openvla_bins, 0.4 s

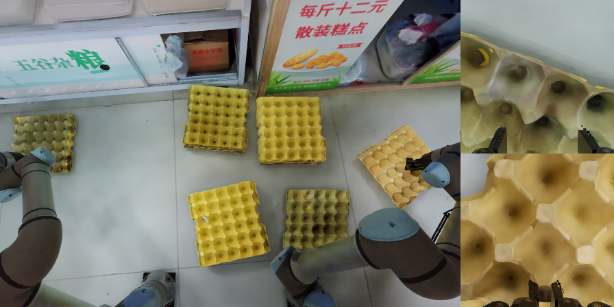R 785 64 1099, 0 25 97, -97 -23 6, 13. L -883 32 1133, -12 1 99, -90 43 -11, 65. Camera 1177, 0 -25 -97

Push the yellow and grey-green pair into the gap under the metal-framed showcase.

128 128 128 128 128 128 0 127 179 116 165 132 185 254
